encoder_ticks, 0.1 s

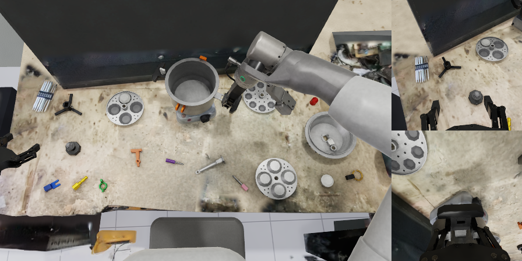R joints 118 23 -129 -77 -96 -49 -39, 504 -92 130, 10 21 -97, -91 42 0, 30. L joints 25 43 -58 -119 -15 58 -69, 362 444 170, 76 -28 -58, -35 -94 -2, 72. Camera 146 0 849, 34 0 -94, 0 -100 0
3393,2311,586,1170,960,1492,1609,30,2331,2533,1389,697,1881,2712,1267,72

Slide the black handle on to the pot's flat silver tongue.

3388,2302,587,1180,961,1492,1607,0,2331,2533,1389,697,1881,2712,1267,72
